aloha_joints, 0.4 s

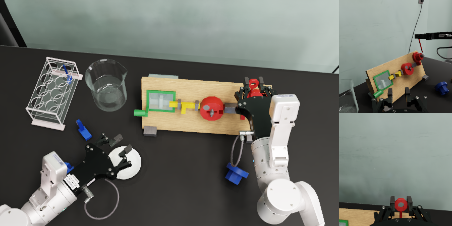R joints 23 18 -23 -89 29 17 -13, 655 -146 233, 98 19 -8, 19 -98 -6, 22. L joints -6 36 26 -95 -32 -6 -18, 511 116 167, 76 -65 -2, -65 -76 0, 25. Camera 192 -28 1007, 44 6 -90, 13 -99 0
[-0.110, 0.630, 0.459, -1.655, -0.562, -0.111, -0.307, 0.34, 0.404, 0.317, -0.394, -1.549, 0.500, 0.289, -0.220, 0.32]

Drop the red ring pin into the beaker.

[-0.115, 0.596, 0.506, -1.681, -0.686, -0.084, -0.462, 0.33, 0.218, 0.422, -0.364, -1.719, 0.669, 0.179, 0.087, 0.15]
